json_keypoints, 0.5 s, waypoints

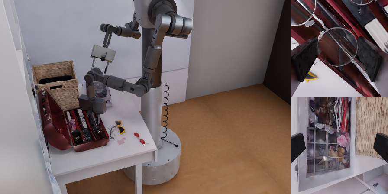R 352 -201 207, 40 35 -85, 91 -5 41, 94. L 456 253 96, 0 1 -100, 80 -60 0, 50. Base. Camera 547 1780 1303, -22 -79 -56, -96 27 0
{"right": {"points": [304.4, -243.9, 308.2, 300.0, -198.6, 183.4, 404.0, -204.3, 229.7]}, "left": {"points": [456.1, 252.8, 216.4, 484.3, 232.4, 96.3, 427.9, 274.5, 96.5]}, "base": [0.0, 0.0, 0.000]}

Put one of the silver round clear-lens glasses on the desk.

{"right": {"points": [304.3, -243.7, 308.3, 300.5, -198.3, 183.5, 404.3, -204.0, 230.4]}, "left": {"points": [435.2, 214.2, 245.6, 460.3, 196.6, 125.7, 411.7, 232.8, 125.6]}, "base": [0.0, 0.0, -0.001]}
